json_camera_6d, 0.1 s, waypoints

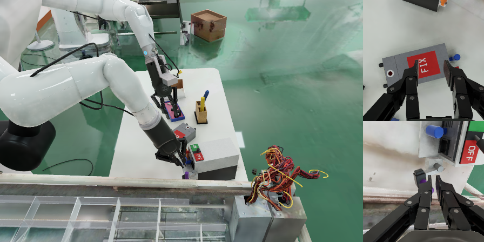R 6 151 927, 41 64 65, 86 -50 -4, 7. L -41 -24 1134, 31 93 21, -82 37 -43, 36. Camera 876, -1 -77 -64
{"right": {"position": [0.006, 0.151, 0.927], "rotation": [-0.298, -0.575, 0.762, 0.863, -0.504, -0.042], "gripper": 0.007}, "left": {"position": [-0.041, -0.024, 1.134], "rotation": [0.477, 0.037, -0.878, -0.823, 0.369, -0.431], "gripper": 0.036}}

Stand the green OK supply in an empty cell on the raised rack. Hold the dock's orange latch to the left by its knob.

{"right": {"position": [0.004, 0.146, 0.933], "rotation": [-0.172, -0.645, 0.744, 0.902, -0.407, -0.144], "gripper": 0.032}, "left": {"position": [-0.041, -0.025, 1.134], "rotation": [0.473, 0.036, -0.880, -0.826, 0.367, -0.428], "gripper": 0.034}}
